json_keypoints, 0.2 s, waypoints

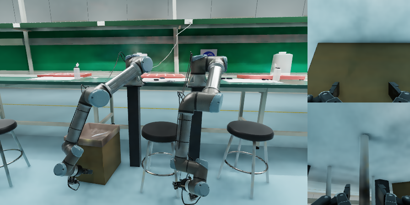R -361 -114 118, 77 41 -48, -49 87 -5, 52. L -317 567 126, 81 -9 -58, 11 99 -1, 88. Camera -1438 -62 949, 97 10 -24, 11 -99 0
{"right": {"points": [-453.9, -163.1, 176.0, -343.3, -145.7, 119.6, -378.7, -82.6, 116.0]}, "left": {"points": [-414.0, 578.4, 195.8, -311.1, 620.8, 125.8, -322.8, 513.8, 126.4]}}

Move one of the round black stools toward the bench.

{"right": {"points": [-449.0, -159.4, 169.5, -338.5, -141.5, 113.1, -373.9, -78.6, 110.1]}, "left": {"points": [-405.9, 577.6, 192.0, -302.9, 619.9, 122.0, -314.7, 513.0, 122.7]}}
